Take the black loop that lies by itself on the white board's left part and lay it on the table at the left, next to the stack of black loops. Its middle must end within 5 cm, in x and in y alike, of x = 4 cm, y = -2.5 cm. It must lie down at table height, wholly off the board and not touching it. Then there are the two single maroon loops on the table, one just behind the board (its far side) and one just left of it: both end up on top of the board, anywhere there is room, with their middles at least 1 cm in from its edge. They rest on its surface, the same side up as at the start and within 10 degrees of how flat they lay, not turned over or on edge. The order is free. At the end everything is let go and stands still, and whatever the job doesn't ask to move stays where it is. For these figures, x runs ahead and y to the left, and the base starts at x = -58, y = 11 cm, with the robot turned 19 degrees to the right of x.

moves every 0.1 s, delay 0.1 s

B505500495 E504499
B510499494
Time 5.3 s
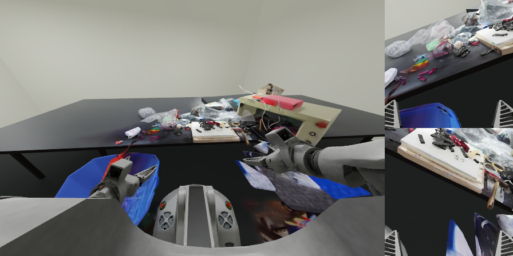C530 R576587346502562578587460530119e628553230 L441596343501539592594532485119e456559180 E500530

B515499492
B519499491
B522499491
B523499491
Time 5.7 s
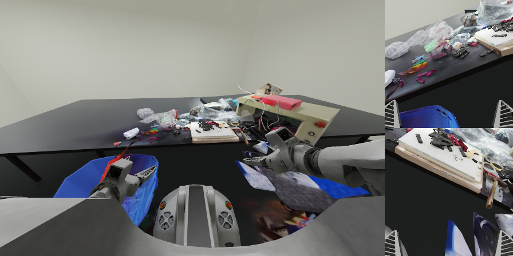C530 R574588347501562578586460531119e628554231 L439597341500539592594532486119e456560178 E500530

B523499491
B523498491
B523498491
B523498491
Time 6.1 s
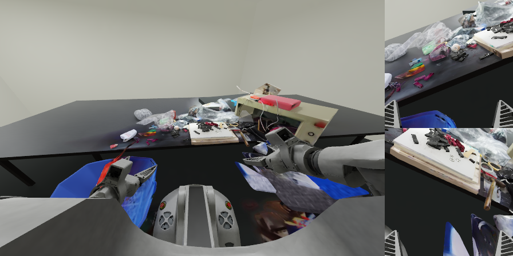C530 R575587348502562578587460529119e627553231 L440596345502539592593532485119e454559182 E500530

B523498491
B523498491
B523498490
B523498490
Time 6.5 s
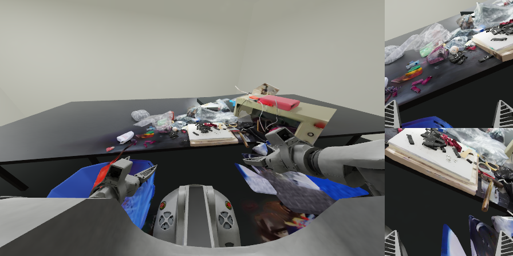C530 R575587341501562578587460530119e629553225 L440597336501539592594532486119e457559173 E500530

B523498491
B523498491
B523498491
B523497490
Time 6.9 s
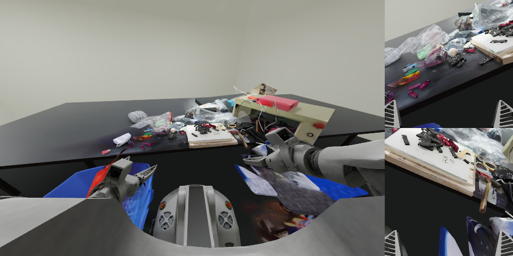C530 R578586341501562578586460531119e632552225 L443595335500539592594532487119e460558172 E500530

B523497490
B523497491
B523498491
B523498491
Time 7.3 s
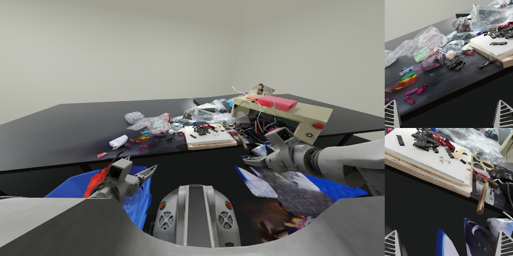C531 R579589347500562578586460532119e635555232 L444598340499539592594532488119e464561177 E500530

B523498491
B523498491
B523498491
B523498490
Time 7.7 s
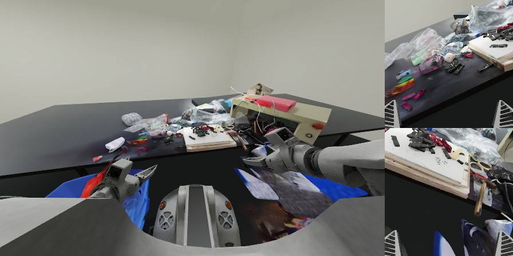C529 R577587347502562578587460530119e629553230 L442596343501539592594532485119e457559180 E500530

B523498490
B523498490
B523498491
B523498491
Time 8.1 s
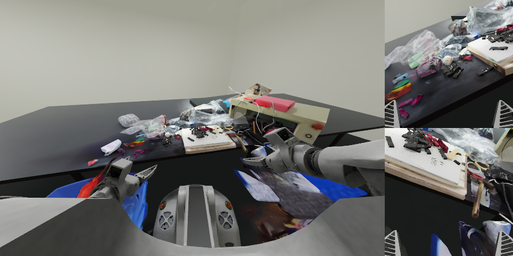C530 R572591349502562578587460530119e624557232 L436601345501539592594532485119e452563181 E500530

B523498491
B523498491
B523498491
B523498491
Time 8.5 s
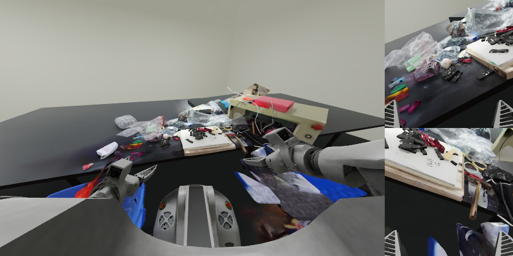C531 R575590343502562578587460530119e628556227 L440599339501539592594532485119e456562176 E500530

B523498490
B523498490
B523498490
B523498491
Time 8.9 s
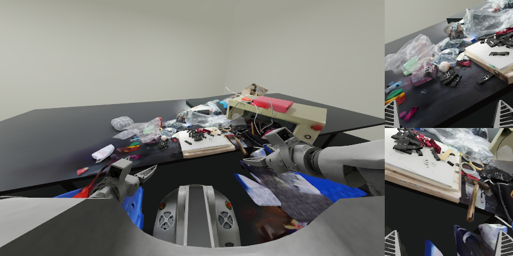C531 R575590339501562578586460530119e628556223 L440600334501539592594532486119e456562171 E500530

B523498491
B523498491
B523498491
B523498491
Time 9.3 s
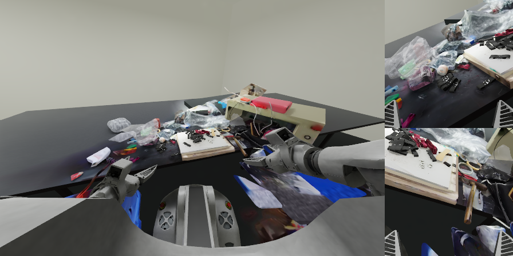C531 R576590344501562578587460530119e629556228 L441599339501539592594532486119e457562176 E500530

B523498491
B523498491
B523498490
B523498490
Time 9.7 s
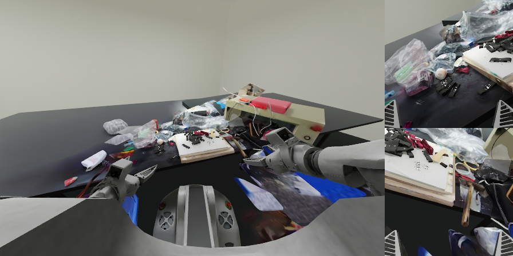C531 R576588344501562578586460531119e630554227 L441598338500539592594532486119e458560175 E500530

B523498491
B523499491
B523499491
B523499491
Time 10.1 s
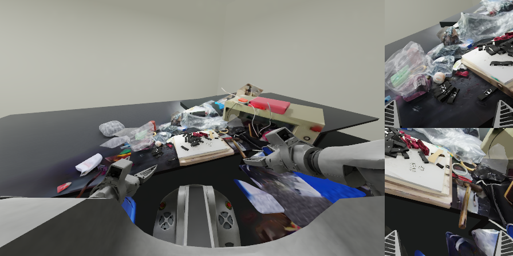C529 R576582344501562578586460531119e630548228 L441591339500539592594532486119e458554176 E500530

B523498491
B523498491
B523498490
B523498490
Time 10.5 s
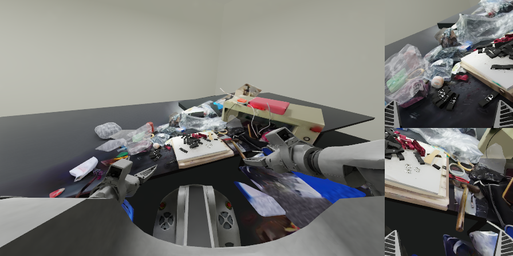C531 R574589345502562578587460529119e626555228 L439598342502539592593532485119e453561179 E500530

B523498490
B523498491
B523498491
B523499491
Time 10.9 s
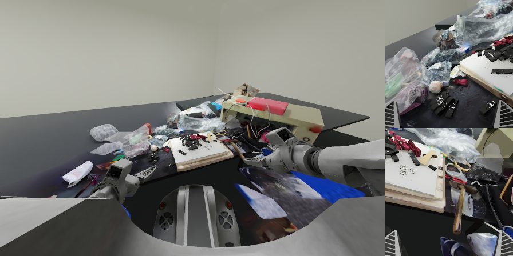C530 R575588344502562578587460530119e627554227 L440597340501539592594532485119e455560177 E500530

B523499491
B523499491
B523498491
B523498491
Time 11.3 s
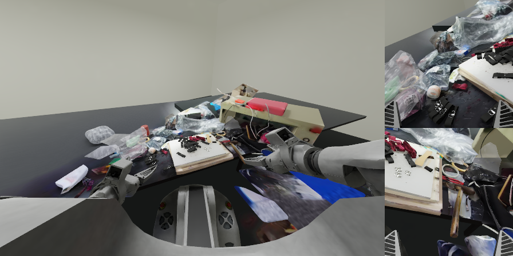C530 R576590345503562578587460529119e627556228 L441599343502539592593532484119e454562179 E500530

B523498490
B523498490
B523499491
B523499491
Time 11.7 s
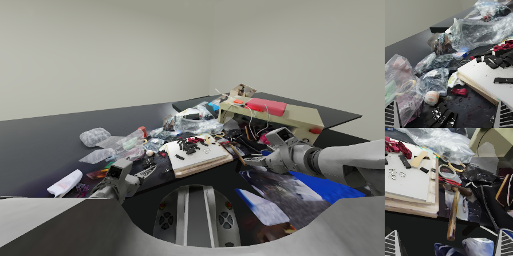C531 R576591346501562578587460530119e629557229 L441601341501539592594532486119e457563178 E500530

B523499491
B523499491
B523498491
B523498491
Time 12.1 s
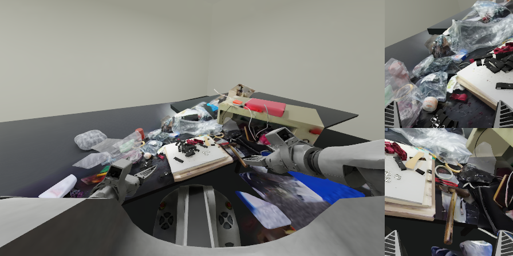C531 R575592345502562578587460530119e628558228 L440601341501539592594532485119e456564178 E500530

B524498490
B524498491
B524499490
B523499490
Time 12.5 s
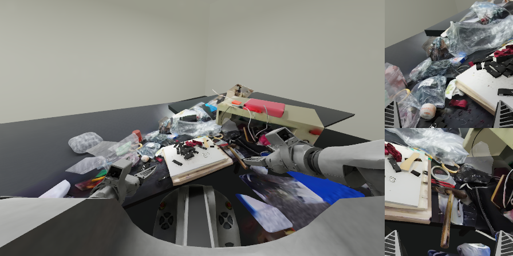C530 R573592342501562578586460530119e626558226 L438601337501539592594532486119e454564174 E500530

B523499491
B523499491
B523499491
B523498491
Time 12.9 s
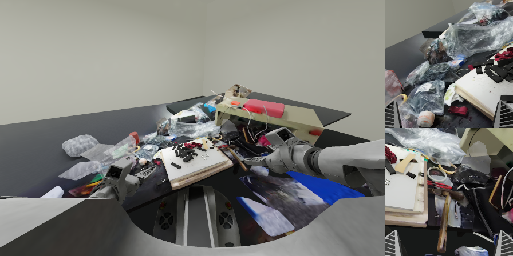C531 R579591349501562578587460530119e633557233 L444600344501539592594532486119e461563181 E500530

B523498490
B523498490
B523499491
B523499491
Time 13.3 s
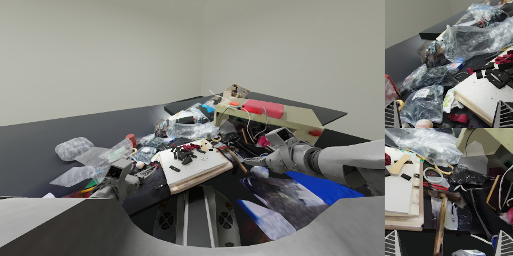C531 R574589345502562578587460530119e627555229 L439599341501539592594532486119e455561178 E500530

B524499491
B524499491
B524499491
B524499491
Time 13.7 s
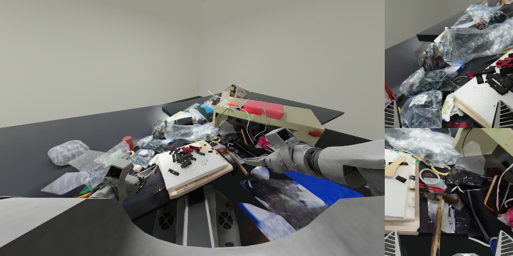C531 R574589344501562578587460530119e628555228 L439598339501539592594532486119e456561176 E500530

B523499491
B523499490
B523499490
B523499490
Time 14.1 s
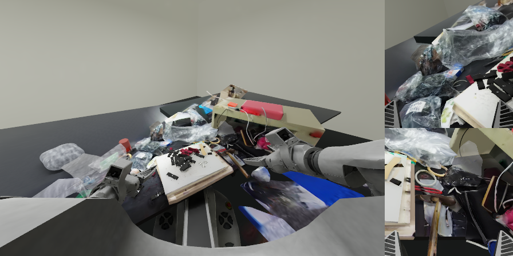C531 R573590344502562578587460529119e625556227 L438599341502539592593532485119e453562177 E500530

B523498491
B523498491
B523498491
B523499491
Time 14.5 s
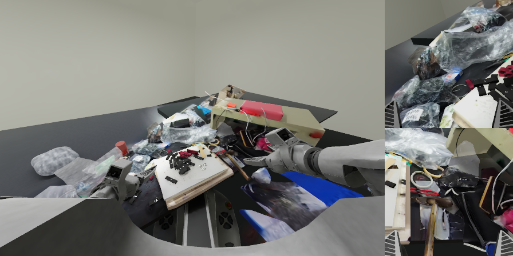C531 R579587343501562578586460531119e633553227 L444596338500539592594532486119e461559175 E500530

B523499491
B523499491
B519499493
B514499496
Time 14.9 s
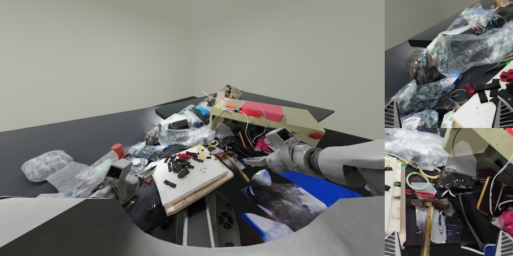C531 R575591344502562578587460529119e627557227 L440600341502539592594532485119e455563177 E500530

B509500498
B505500499
hold
hold
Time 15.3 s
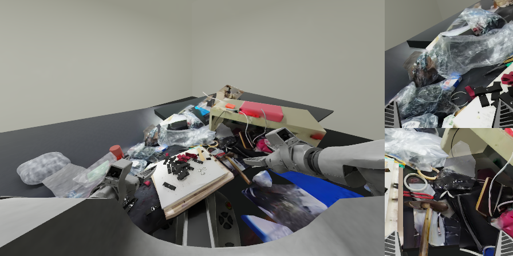C531 R573590345501562578587460530119e627556228 L438599340501539592594532486119e454562177 E500530

hold
L502501500499505502500
L504501499499510504500
L507500500499514505492e457503501
L509500500499517506492e450503503
L511503499497518506492
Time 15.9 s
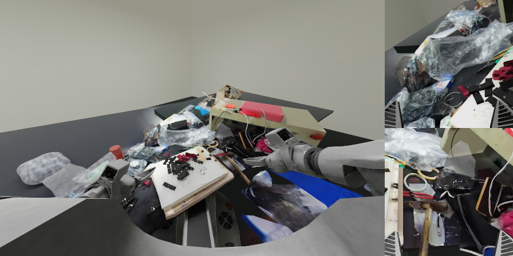C531 R573590345501562578587460530119e627556228 L440600339515541590587538468111e442564178 E500530

L510502500497518506500
L508501500497517506493
L508501500497517506495
L508502500496517506493
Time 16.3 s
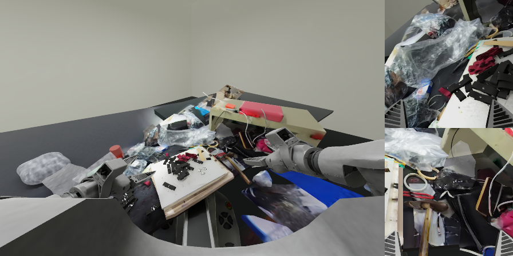C531 R573590345501562578587460530119e627556228 L444600339533548581573542446102e426567184 E500530

L507503500496517506495
L507502500495517506492
L507502500495516506494
L507502500495516506492e448485533
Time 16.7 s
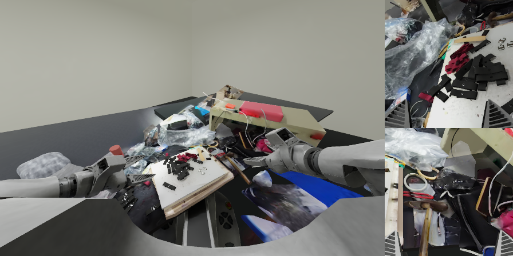C531 R573590345501562578587460530119e627556228 L448602338547557568553543427091e409567195 E500530

L507503500494516507494e445476536
L507507498492516508491
L507505498493516508494
L505504500493515508491e460467544
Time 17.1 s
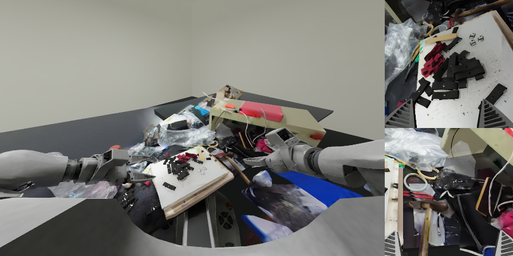C531 R573590345501562578587460530119e627556228 L452604337555567550531539413079e391559210 E500530

L506504500492514508494e461457547
L506508498492514510490
L507507498492514511493
L507506498492514511490e481452555
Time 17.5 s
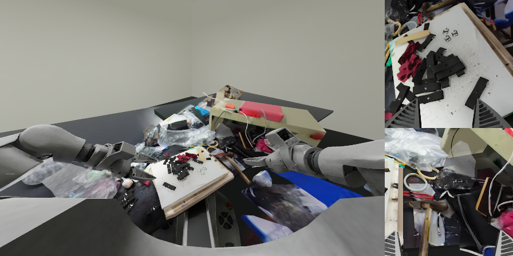C531 R573590345501562578587460530119e627556228 L455606336556577532511531406067e380547226 E500530

L506506500492513512493e487446555
L506510498492512513489
L506507499493511514492
L506506501495511515489
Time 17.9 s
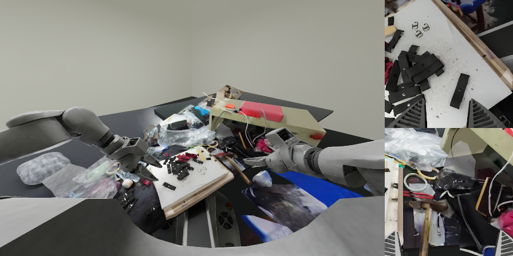C531 R573590345501562578587460530119e627556228 L461610333546588510487517402050e376530249 E500530

L505507502496511516492
L507499510499511518493e505511569
L509496514500512522500e510496587
L514495514501514524500e517482601
